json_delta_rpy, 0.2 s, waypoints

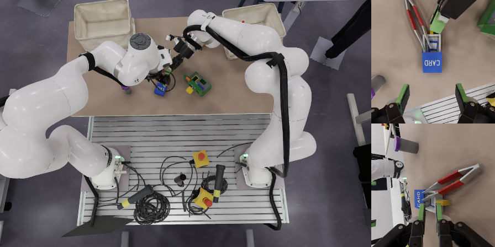R 436 65 49, -58 66 -48, 50 -19 -85, 21. L 338 113 121, 6 -3 -100, -34 -94 0, 74. Camera -141 -26 1069, 28 0 -96, -1 -100 -1

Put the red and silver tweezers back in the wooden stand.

{"right": {"position": {"x": -1.0, "y": 1.4, "z": 6.2}, "rotation": {"roll": -1.5, "pitch": -4.0, "yaw": 0.0}}, "left": {"position": {"x": -0.1, "y": -0.1, "z": 0.0}}}
